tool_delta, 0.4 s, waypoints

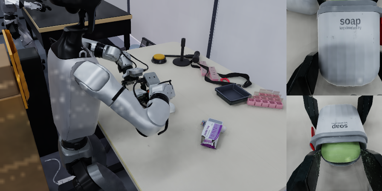R 9 557 858, -43 59 69, 87 5 50, 50. L -23 579 911, 34 71 -61, -86 -3 -51, 67. Camera 612, 0 53 85, 100 0 0

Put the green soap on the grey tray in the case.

R497499482500500499509 L502500500500502500460
